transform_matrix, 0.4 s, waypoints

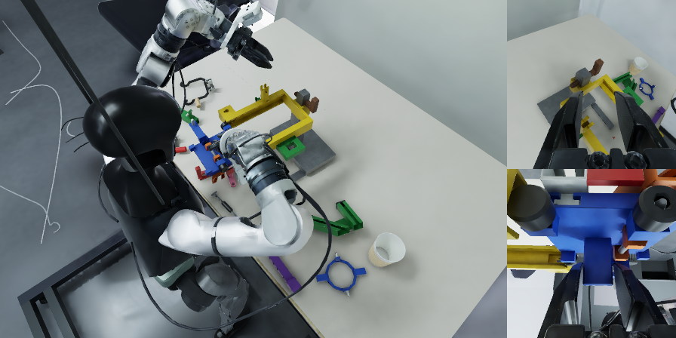R 196 26 232, 11 69 -71, -99 13 -2, 26. L 370 65 345, 49 -72 -49, -73 -65 22, 30. Camera -35 -357 824, 34 40 -85, 76 -65 0
right matrix: -0.079 -0.991 0.107 0.196 -0.710 0.132 0.692 0.026 -0.700 -0.022 -0.714 0.232; gripper: 0.026
left matrix: 0.480 -0.729 0.488 0.370 -0.250 -0.647 -0.721 0.065 0.841 0.224 -0.493 0.345; gripper: 0.030

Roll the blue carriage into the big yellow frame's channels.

right matrix: -0.085 -0.992 0.098 0.211 -0.710 0.129 0.692 0.024 -0.699 -0.011 -0.715 0.233; gripper: 0.000
left matrix: 0.476 -0.734 0.484 0.370 -0.250 -0.641 -0.726 0.065 0.843 0.224 -0.489 0.345; gripper: 0.032
